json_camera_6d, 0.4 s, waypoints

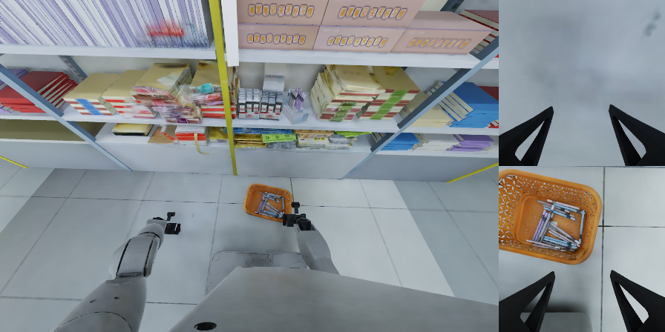R 264 324 926, -1 13 99, 100 2 0, 89. L -526 444 1015, -1 53 85, 100 2 0, 89. Base. Camera 1153, 1 -53 -85
{"right": {"position": [0.264, 0.324, 0.926], "rotation": [0.021, -0.991, 0.132, 1.000, 0.021, 0.003], "gripper": 0.089}, "left": {"position": [-0.526, 0.444, 1.015], "rotation": [0.013, -0.850, 0.527, 1.000, 0.018, 0.004], "gripper": 0.089}, "base": [0.000, 0.000, 0.000]}

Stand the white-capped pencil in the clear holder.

{"right": {"position": [0.264, 0.324, 0.926], "rotation": [0.020, -0.991, 0.132, 1.000, 0.021, 0.003], "gripper": 0.089}, "left": {"position": [-0.526, 0.444, 1.015], "rotation": [0.014, -0.851, 0.526, 1.000, 0.018, 0.004], "gripper": 0.089}, "base": [0.017, 0.011, 0.000]}
